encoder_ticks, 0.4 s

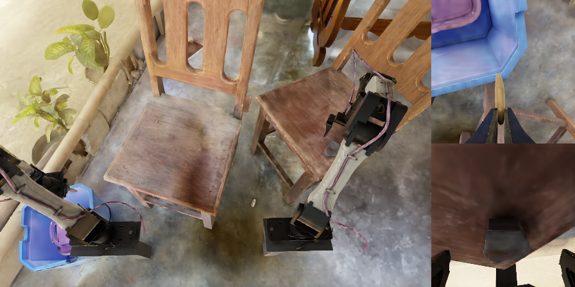R joints -33 138 112 -86 0 1, 314 -510 545, -31 20 -93, -55 -84 0, 89. L joints 55 119 43 -6 10 -41, 192 538 412, 22 1 -98, 97 10 22, 5. Camera -134 -44 1367, 47 -1 -88, -2 -100 0
1677,3613,3326,1065,2049,2055,89,2679,3402,2537,1977,2160,1581,5

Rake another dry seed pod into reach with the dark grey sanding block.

1677,3613,3326,1065,2049,2055,89,2706,3465,2594,1901,2163,1534,0
